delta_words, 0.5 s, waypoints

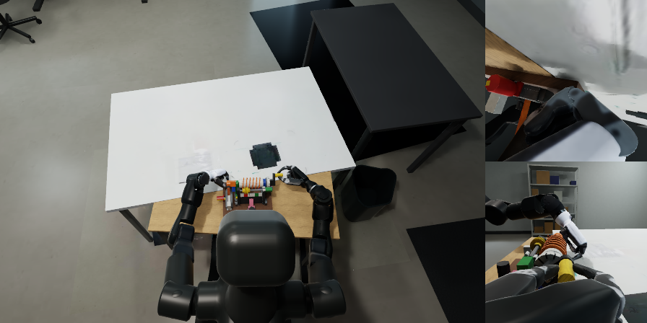R 169 1150 638, -100 -2 -4, -4 -2 100, 15, tips -22 108 163, -23 145 179, -27 98 112, -47 103 114, -64 103 107. L -66 1251 634, 75 56 -36, 26 25 93, 0, tips 47 119 155, 48 146 158, 42 111 103, 62 113 95, 77 117 89. Camera 1272, 0 85 52, 100 0 0

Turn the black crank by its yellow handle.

R down 13 away 8 tipright 1 close 15t500499500i500500500m500500500 L left 4 down 22 near 8 tipnear 2 ccw 1 tipleft 1t500499500i500500500
